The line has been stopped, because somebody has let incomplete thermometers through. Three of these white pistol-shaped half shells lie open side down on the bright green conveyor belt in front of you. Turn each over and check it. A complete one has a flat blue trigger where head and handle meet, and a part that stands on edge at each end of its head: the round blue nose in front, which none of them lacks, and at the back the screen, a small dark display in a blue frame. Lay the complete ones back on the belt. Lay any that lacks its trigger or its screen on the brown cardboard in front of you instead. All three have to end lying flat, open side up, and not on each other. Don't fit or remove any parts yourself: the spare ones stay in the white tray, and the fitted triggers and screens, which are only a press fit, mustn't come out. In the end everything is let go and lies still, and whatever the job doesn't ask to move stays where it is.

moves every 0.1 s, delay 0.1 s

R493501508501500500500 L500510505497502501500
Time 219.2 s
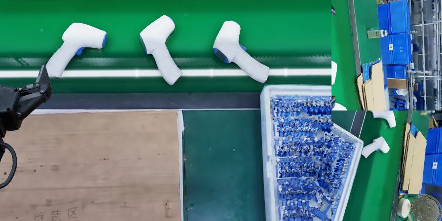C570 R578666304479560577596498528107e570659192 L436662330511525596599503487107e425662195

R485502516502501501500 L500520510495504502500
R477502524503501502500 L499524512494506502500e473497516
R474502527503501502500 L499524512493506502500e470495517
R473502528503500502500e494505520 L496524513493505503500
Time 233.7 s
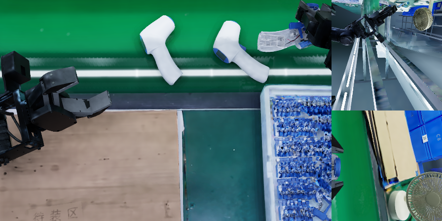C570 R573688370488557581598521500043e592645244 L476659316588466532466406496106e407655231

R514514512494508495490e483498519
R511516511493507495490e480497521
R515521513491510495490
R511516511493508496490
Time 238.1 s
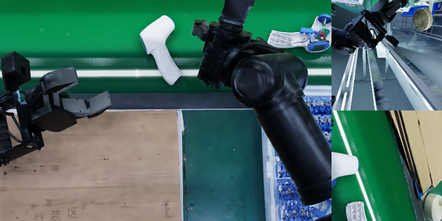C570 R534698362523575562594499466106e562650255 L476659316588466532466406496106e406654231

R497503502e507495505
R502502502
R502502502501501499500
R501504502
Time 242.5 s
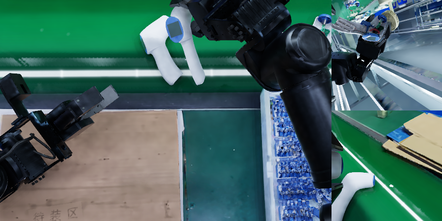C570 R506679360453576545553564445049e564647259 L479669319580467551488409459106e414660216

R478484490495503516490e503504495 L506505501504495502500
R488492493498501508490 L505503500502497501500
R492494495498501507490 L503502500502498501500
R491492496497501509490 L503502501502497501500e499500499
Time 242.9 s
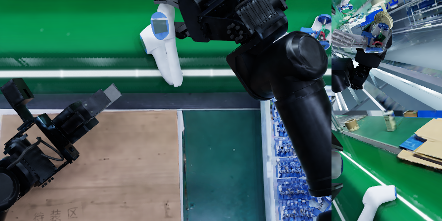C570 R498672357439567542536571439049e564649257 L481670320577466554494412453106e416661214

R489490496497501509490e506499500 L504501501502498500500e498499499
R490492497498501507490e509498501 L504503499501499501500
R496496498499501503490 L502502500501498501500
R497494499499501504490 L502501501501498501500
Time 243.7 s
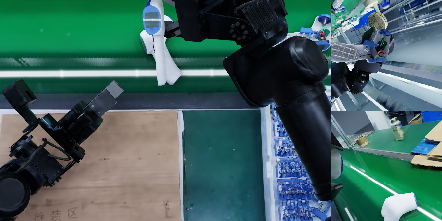C570 R492667355428557541520573435049e566649256 L482670321574465557499415448106e417662214

R500496501 L503502500500499501500
R500497501
R500498501
hold
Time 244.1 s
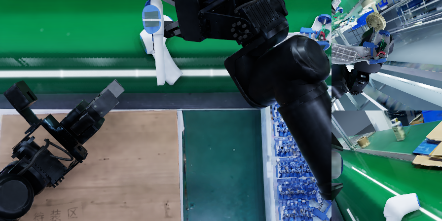C570 R492666355427556541519573434049e568648256 L483670322573464558501415447106e417662214

hold
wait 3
L507496505500500500460
L513493511500500500460
L517489514501500500465
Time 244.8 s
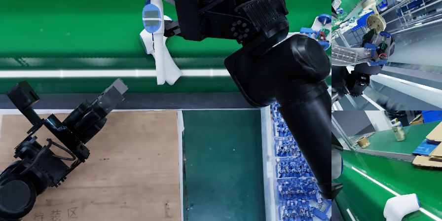C570 R492666355427556541519573434049e568648256 L485670323573465558501415448089e418662214

L517490514500500500484
Re510496503 L517491514
Re511495503 L517491514e502499517
R502502500 L513493511500500499491e498498515
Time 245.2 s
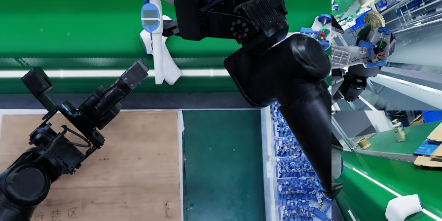C570 R491665355427555540518573434049e569648257 L490667327573465559501415448064e422663218

L509495508500500500491
L504499504500500501460
L501499502500500500464
L500500501500500500476
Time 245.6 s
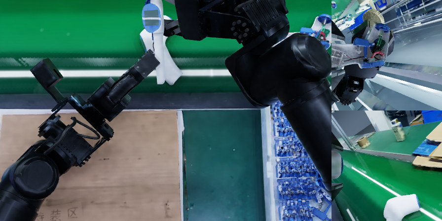C570 R492666355427556541519573434049e570647257 L495665331573465559501415448043e422662222

L500499500500501500480
L500498500500501500480
L500498500500500500480
R500500500500500501519
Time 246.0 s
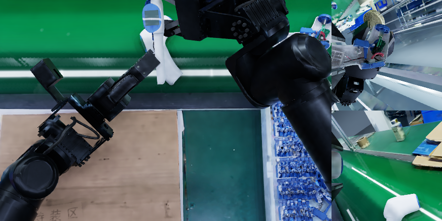C570 R492666355427555541519573434049e570647257 L495665331573465559501415448041e422662222

R501500499500500501519 L499499500
R503499498500500500516e509497501 L497500500
R505498498500500500505e511497500 L494500500e490497503
R511494497501499498500 L486503502500500502490e483495504
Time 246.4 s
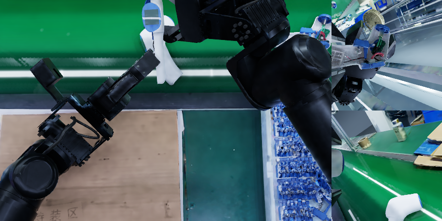C570 R492666354427555540519573434066e572647257 L494664331573465559501414448041e421662223

R515491495502499497500 L480507503501501505490
R517494493506496494539 L476510506500501510490
R518500491508494491539 L475512508500500514490
R517506490508493490528 L475511509501500517490
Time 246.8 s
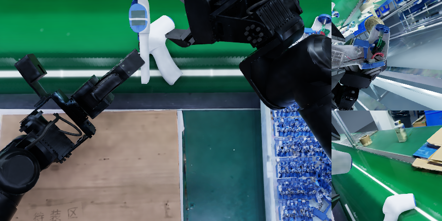C570 R496663352428556540524575438078e576646256 L488667332576470558506415448041e414660224

R514510490508492489509 L477512509500501519490
R511515491508492489500 L477512510500501519490
R508514493509493490500 L478511510501501519490
R507515494509493490500 L479513510500502520490
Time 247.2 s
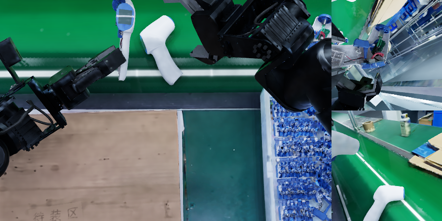C570 R501668347434564539545576453106e583643255 L477673336582492557529421447041e404654228

R505516494509492490500 L479513510500502519490
R505517495509492489500 L479513511501501519490
R505517496508493489500 L479516511500501519490
R503517497508493490500 L479516510500501519490
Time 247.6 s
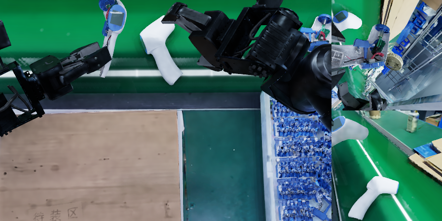C570 R503675344440569540561572468106e586642255 L470679340583514555548432445041e398648233

R502517497509492490500 L479515511500501520490
R502517496509492490500 L480516510500501519490
R502517497508492490500 L480515511501501519490e497492511
R501517497508492490500 L480517510500501519490
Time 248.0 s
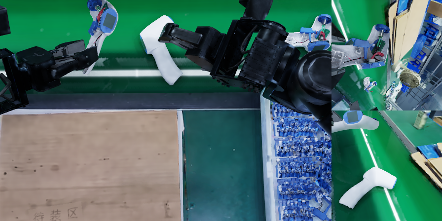C570 R503682342446573542575565485106e587640255 L462686344576536553564449443041e394644238

R501517498509493490500e497502500 L481516511500501518490
R501517498509493490500e496503500 L481517510500501519490
R497517496508492490500 L481519510500501520490
R494515496507491490500 L484519509500501519490
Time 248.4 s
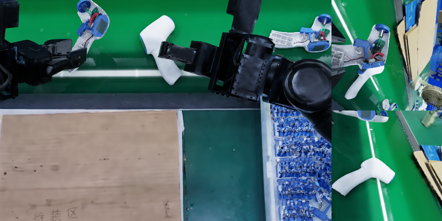C570 R505690342453575546585552500106e587640256 L454694348565556552575469441041e394641243

R494511498508492491500 L485520508500501519490
R495509501509492491500 L489522507500501517490
R494508499508492491500 L492524506500501515490
R495505500508492491500 L496521503500501511490
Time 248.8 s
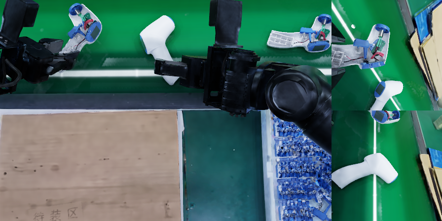C570 R505696341460577550591538516106e586640257 L448703352549570552579490440041e396639248

R494504501509491491500 L499516501500501507490
R494504501509491490500 L499511501500500503490
R494503501508492490500 L500507501
R493502502508492491500 L499503501501500500522
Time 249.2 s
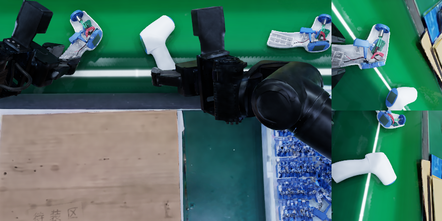C570 R505698341465577554593522528106e585639259 L447709352543574552579496439041e398639250

R494502502509491491500 L500500500501500500522
R494503502508492491500 L499499498500500500518
R494503503507493492500e492502503 L497497497500499501505
R494500502504496496500 L493489494
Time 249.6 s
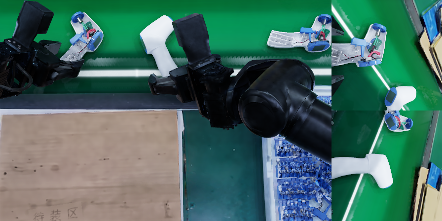C570 R504701343471575560591502542106e583638261 L448708352543573552579496439061e398639249

R495499500 L492482492
R496499499 L490479492500500500540
R496499500 L492481492500500500540
R497499500 L492484493500500501533
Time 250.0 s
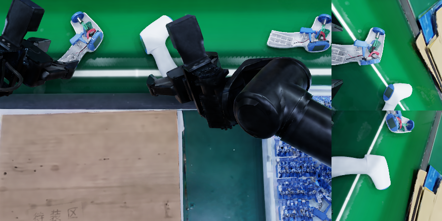C570 R503701343471574561590499544106e582638261 L445701349543573552579496439082e393637247

R497499500 L495491496500500501515
R498500499 L495493498e498502495
L496493496e498502495
L498492497
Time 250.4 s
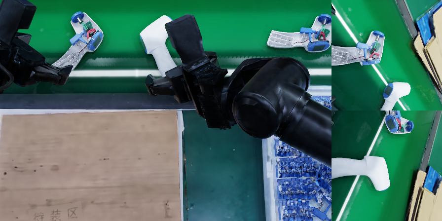C570 R502700343471574560590500544106e582638261 L443697347543574552579497439106e391636245

L497495497
L495496498
L496496497
L496496497
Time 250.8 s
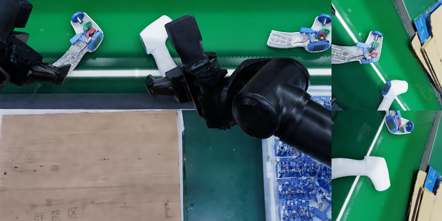C570 R502701343471574560590500544106e582638261 L443694346543574552579496439106e390635245

L496496498
L496497498
L497499499
L498501500
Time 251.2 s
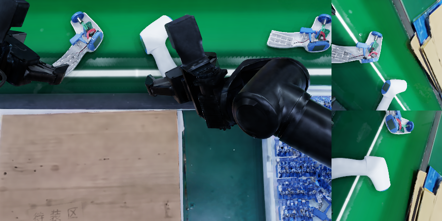C570 R502701343471574560590500544106e582638261 L443692346543574552579496439106e389635244

L498501500
L498501500
L498501500
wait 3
R495510510500500500460
R490521519500500500460
R492517515500500500466
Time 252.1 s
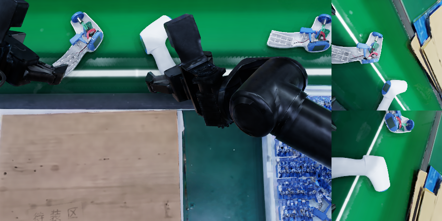C570 R501703345471574560590500544088e580639262 L442692346543574552579497439106e389635244

R493513512500500500486
R492515515
R493514512500500500490
R495508508500500500490
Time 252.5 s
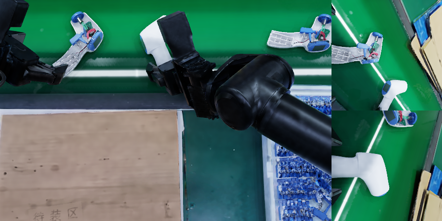C570 R499710351471574560590500544063e572640265 L442692346543574552579497439106e389635244

R498503505500500500460
R499500503500500500464
R499499502501499500477
R500499502501499500481
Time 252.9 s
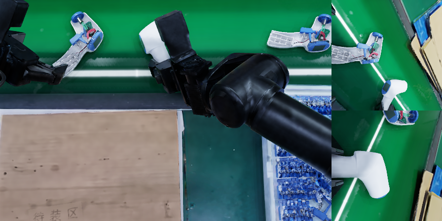C570 R498712352471574560590500543040e570640265 L442692346543574552579497439106e389635244

R500498501500500500481
R501498501500500500481
R501490501501500502490 L503492501498497496500
R500481501501500504490 L506483502495495493500
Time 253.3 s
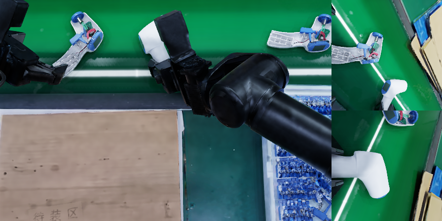C570 R497711352470574560590501544040e570640265 L442692345543574552580496440106e389635244

R501478501502500509490 L510478506493493490500
R501479500503500513490 L512477509492492489500
R501482497502500516490 L512477509492492488500
R500482495502500518490 L513476509492492488500
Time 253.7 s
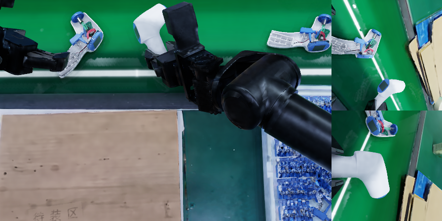C570 R495701353458566563588513545040e576640263 L445686346547574547584478450106e392635248

R499482495503500518490e515513478 L512477509492491488500
R498484494503500518490e510515477 L514477510493491488500
R497484493502500519490 L513478509492491488500
R498485494502500519490 L514478509492492488500
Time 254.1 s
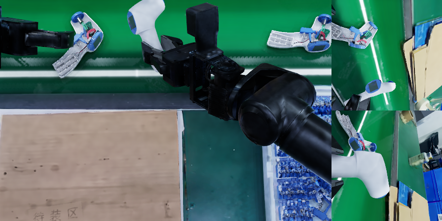C570 R492692351441548565581534548040e581644255 L450678348553573544585459466106e399637254

R497484495503500518490 L514477510492492487500e511495515
R496485494503500518490 L514477509492492487500e508493513
R495485493502499519490 L511480509491491489500
R493484494502499519490 L514480508491491488500
